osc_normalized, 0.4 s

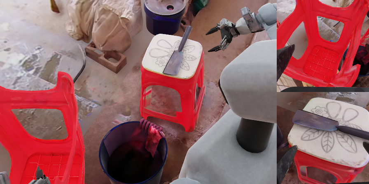R 458 -514 582, 56 53 -64, 72 -69 7, 101. L 289 451 1014, 75 -32 -59, -38 -93 2, 101. Camera -40 404 1634, 41 -38 -83, -69 -73 0

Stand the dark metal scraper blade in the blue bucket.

[0.300, -0.015, -0.007, -0.282, 0.034, 0.175, -1.00, 0.000, 0.000, 0.000, 0.000, 0.000, 0.000, -1.00]
